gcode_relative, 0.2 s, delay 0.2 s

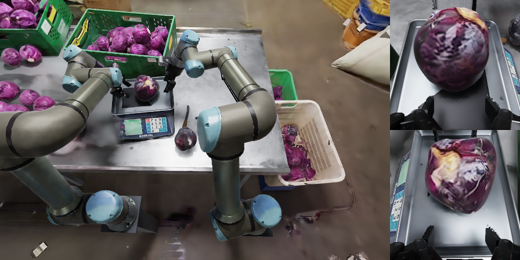R 611 131 189, -6 45 -89, 99 13 -1, 74. L 578 324 179, 7 -53 -85, -99 -13 0, 74. Camera -118 -44 1032, 48 1 -87, 3 -100 0

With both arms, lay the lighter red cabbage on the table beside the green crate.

T1 G91 G1 X0.4 Y9.2 Z-7.2 A0.9 B0.1 C0.0 S73.8
T2 G91 G1 X2.8 Y-4.9 Z-4.3 A1.0 B0.0 C0.0 S74.2
